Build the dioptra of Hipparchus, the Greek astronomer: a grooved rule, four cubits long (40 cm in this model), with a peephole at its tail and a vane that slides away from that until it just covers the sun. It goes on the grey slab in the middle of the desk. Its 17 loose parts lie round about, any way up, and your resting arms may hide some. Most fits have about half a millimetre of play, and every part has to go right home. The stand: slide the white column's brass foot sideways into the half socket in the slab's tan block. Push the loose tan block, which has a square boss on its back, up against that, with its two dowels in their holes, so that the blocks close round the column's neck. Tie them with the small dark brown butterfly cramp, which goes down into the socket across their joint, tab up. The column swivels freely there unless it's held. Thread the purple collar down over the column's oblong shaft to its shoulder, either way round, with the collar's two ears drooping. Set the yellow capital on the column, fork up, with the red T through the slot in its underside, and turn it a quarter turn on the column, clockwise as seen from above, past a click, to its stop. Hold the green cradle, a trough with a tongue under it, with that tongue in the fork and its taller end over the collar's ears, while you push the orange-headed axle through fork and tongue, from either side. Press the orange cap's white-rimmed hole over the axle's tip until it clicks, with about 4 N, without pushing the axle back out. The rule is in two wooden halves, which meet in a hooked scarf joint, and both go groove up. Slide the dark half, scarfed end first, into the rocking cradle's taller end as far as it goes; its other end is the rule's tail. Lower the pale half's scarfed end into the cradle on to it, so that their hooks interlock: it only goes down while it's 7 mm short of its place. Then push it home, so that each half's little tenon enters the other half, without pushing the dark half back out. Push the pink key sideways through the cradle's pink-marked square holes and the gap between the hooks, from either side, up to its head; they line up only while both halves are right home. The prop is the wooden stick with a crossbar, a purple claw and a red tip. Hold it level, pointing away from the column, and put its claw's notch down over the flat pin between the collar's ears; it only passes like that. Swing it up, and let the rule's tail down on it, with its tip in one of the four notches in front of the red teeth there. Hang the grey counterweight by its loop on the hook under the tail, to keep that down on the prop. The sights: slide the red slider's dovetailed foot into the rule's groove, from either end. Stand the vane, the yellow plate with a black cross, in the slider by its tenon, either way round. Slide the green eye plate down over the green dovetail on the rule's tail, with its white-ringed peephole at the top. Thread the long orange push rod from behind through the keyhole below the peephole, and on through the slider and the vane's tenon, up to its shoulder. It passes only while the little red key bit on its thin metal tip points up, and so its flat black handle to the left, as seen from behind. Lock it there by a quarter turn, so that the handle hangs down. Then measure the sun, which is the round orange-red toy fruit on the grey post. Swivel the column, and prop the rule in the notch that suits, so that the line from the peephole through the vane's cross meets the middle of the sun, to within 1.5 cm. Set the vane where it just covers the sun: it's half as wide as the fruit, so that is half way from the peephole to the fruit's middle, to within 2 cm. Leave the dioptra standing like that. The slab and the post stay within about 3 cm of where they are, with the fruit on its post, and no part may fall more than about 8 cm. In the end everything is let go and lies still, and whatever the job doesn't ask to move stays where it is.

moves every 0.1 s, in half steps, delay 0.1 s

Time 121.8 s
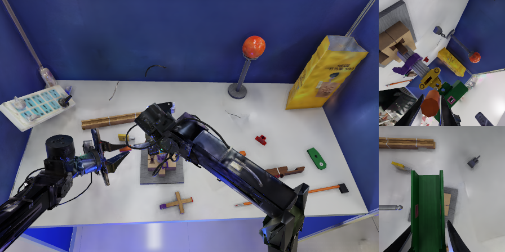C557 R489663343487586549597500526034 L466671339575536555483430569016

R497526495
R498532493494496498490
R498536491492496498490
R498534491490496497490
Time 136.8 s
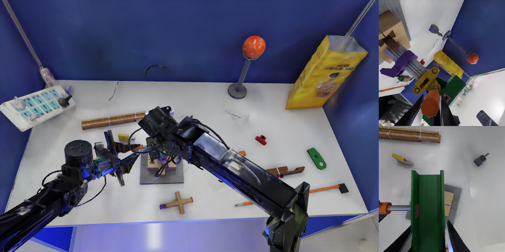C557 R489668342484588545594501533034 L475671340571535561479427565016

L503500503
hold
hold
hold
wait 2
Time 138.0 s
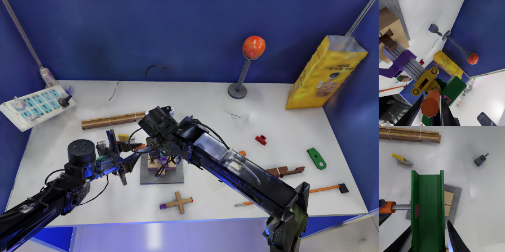C557 R489668342484588545595500532034 L477671341571535562479427565016

L527500508
R497500497 L517500505
L515500505
R497500497 L515500505
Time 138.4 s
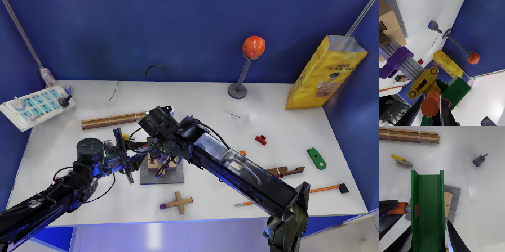C557 R489668342484588545595500532034 L481671342571534562478428566016

R497502497 L517500505
R495502496 L514500502
R495502496 L519498499501504498490
R495502494 L520496497
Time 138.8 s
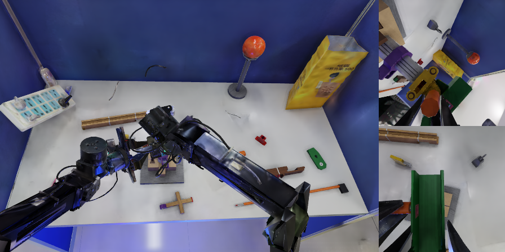C557 R490668343485588546595500532034 L483671343571534562478428565016

R497500497 L522496496501506498490
R497500497 L523494494501508498490
L514494496501506498490
L507496496
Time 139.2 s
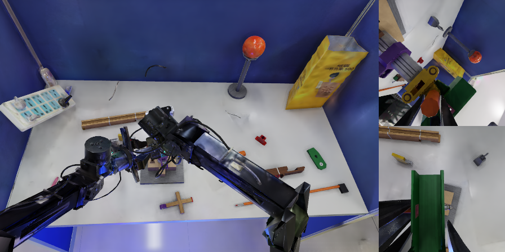C557 R489668342484588545594500533034 L485671343572534561479428566016

L507496496
L507494496
L507494496
L506496495
L506496493
L506496495
L506496495
L506496495
L506496495
L506496495
L506496495
R500500500 L506496495
L506496495
R500500500500500500514 L506496495
R500500500500500500512 L506496495
R502500499500500500508 L502498499
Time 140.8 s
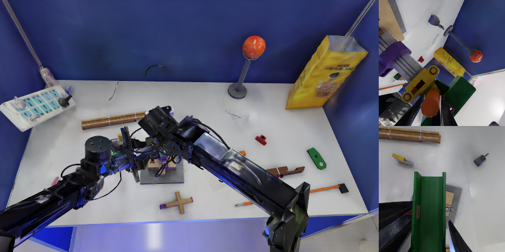C557 R488668342482588545594502533045 L486671342573534560479428567016

R509502497 L502496499
R509502497 L502496499
R509500497
R509500498
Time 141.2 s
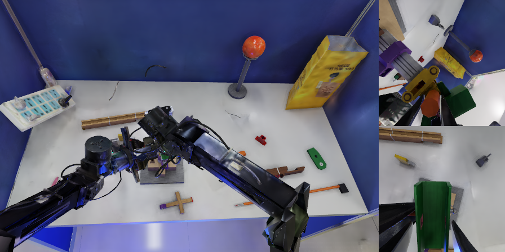C557 R488668342483588544594502533045 L486671342573534560479428567016

R506498500
R507480490
R508464481
R512448487498496499500
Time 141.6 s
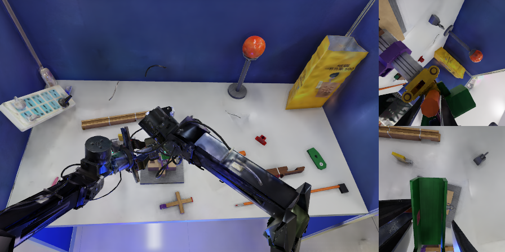C557 R490666340484588544594501533045 L486671342573534560479428567016

R520446497496492499500
R529452507493486496500
R535456515489482495500
R545464526487474494500
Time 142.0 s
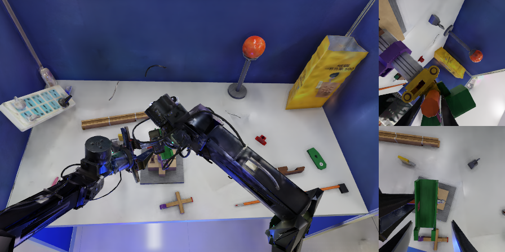C557 R494654342482589542592501539045 L486671342573534560479428566016

R552472534485466494500
R569496543484454491500
R579518544481444486500
R575552541482438484500
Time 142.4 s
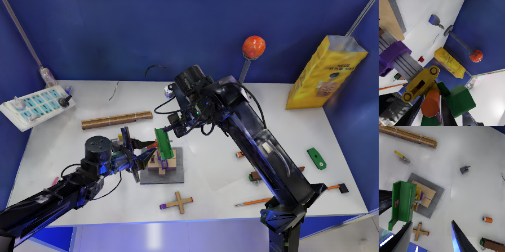C557 R508650351478593530581500558045 L486671342573534560479428566016

R567574534482438482500
R560582528484438489500
R563584527486438492500
R565582526488438499500
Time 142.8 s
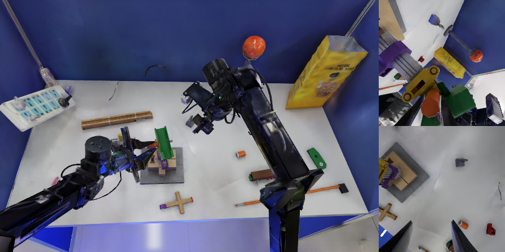C557 R523664357480597513556501583045 L486671342573534560479428566016

R568582524489440503500
R570580517489440509500
R572578511490440514500
R574576505492442519500
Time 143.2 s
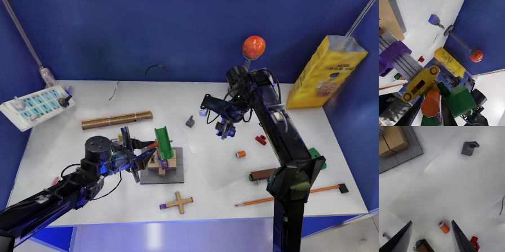C557 R539679360477597498525508596045 L486671342573534560479428566016

R573574499496442522500
R573572492500442527500
R574572489503444532500
R574570482508446538500
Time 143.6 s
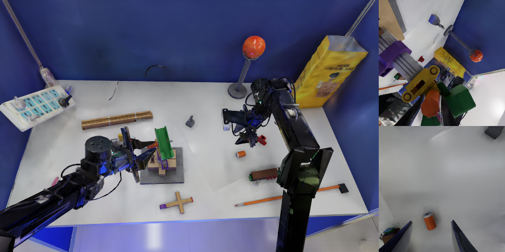C557 R556693359467593487491511599045 L486671342573534560479428566016

R576568477511448541500
R540540485508466529500
R506514493506482516500
R480496496501492511500
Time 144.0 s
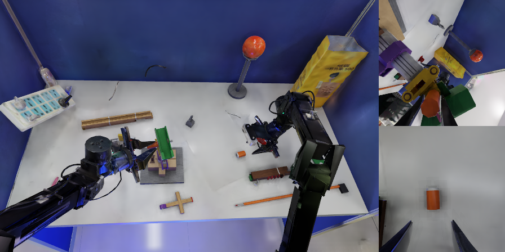C557 R568702357457589483469503595045 L486671342573534560479428566016

R482496497500498508500
R488496497498500508500
R491498495498502506500
R493498496
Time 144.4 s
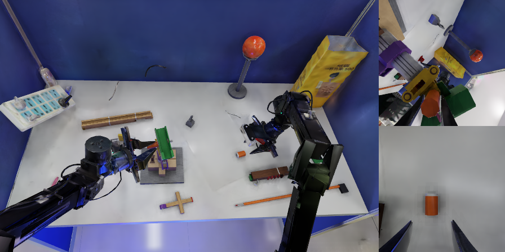C557 R566702357455588483468502595045 L486671342573534560479428566016

R497498497
R498496501
hold
hold
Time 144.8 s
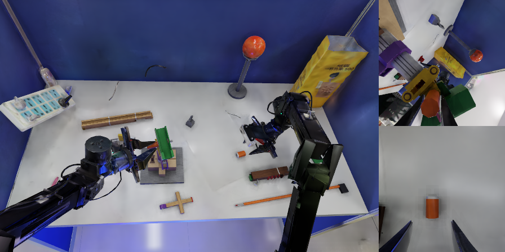C557 R565702356454587482468502595045 L486671342573534560479428566016

hold
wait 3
R492518498
R485534495
R482542497
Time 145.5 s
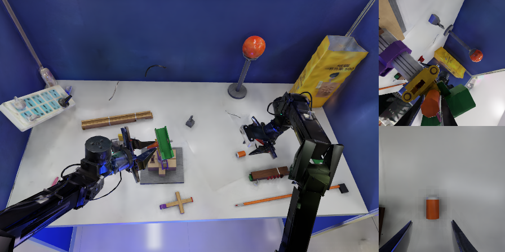C557 R565704355454587482469503595045 L486671342573534560479428566016

R482536499502500501500
R485528500
R489522501
R493512502
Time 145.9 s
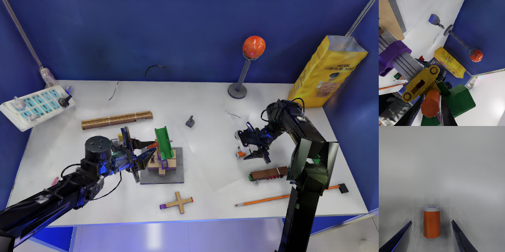C557 R562710355454587482469503595045 L486671342573534560479428566016

R498504501
R498502501500500500464
R498502499500500500464
R500502500500500500477
